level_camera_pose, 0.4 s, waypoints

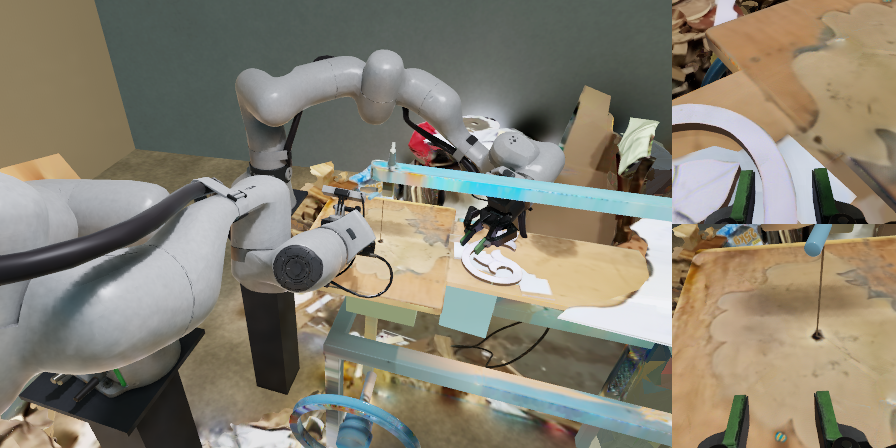R 31 548 765, 25 45 86, 96 1 -28, 38. L 333 631 852, -70 45 -55, -62 0 78, 33. Camera 652, 0 56 83, 100 0 0
R508637441525545586596501472038 L583658463430545445438500578033

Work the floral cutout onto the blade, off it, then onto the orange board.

L584658463431547445438500579033
